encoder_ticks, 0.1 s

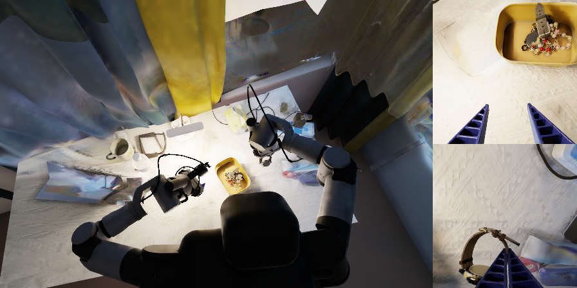R joints -76 -43 73 -78 -71 85 -53, 425 -203 83, 7 -19 -98, 29 -94 20, 4. L joints -26 62 -41 -129 47 57 85, 336 110 108, 36 -46 -81, -84 -53 -8, 49. Camera 26 57 1308, 36 -2 -93, -9 -100 -1
1180,1556,2879,1160,1239,3017,1447,4,1753,2753,1587,577,2581,2699,3012,49

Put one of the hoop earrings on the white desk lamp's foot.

1217,1542,2893,1186,1255,2973,1413,0,1687,2728,1556,617,2626,2726,3078,43
